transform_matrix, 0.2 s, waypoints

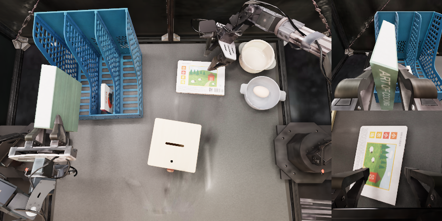R 318 -137 60, -31 46 -83, 95 9 -30, 62. L 87 310 238, 94 3 -33, 3 -100 0, 27. Camera 15 -5 788, 17 3 -99, 0 -100 -3
right matrix: 0.061 0.950 -0.308 0.318 0.882 0.093 0.462 -0.137 0.468 -0.299 -0.832 0.060; gripper: 0.062
left matrix: 0.334 0.031 0.942 0.087 0.011 -1.000 0.029 0.310 0.943 0.000 -0.334 0.238; gripper: 0.027

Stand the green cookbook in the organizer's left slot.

right matrix: 0.056 0.949 -0.309 0.318 0.881 0.098 0.462 -0.137 0.469 -0.298 -0.831 0.061
left matrix: 0.334 0.025 0.942 0.132 0.013 -1.000 0.022 0.313 0.942 0.005 -0.335 0.238; gripper: 0.000
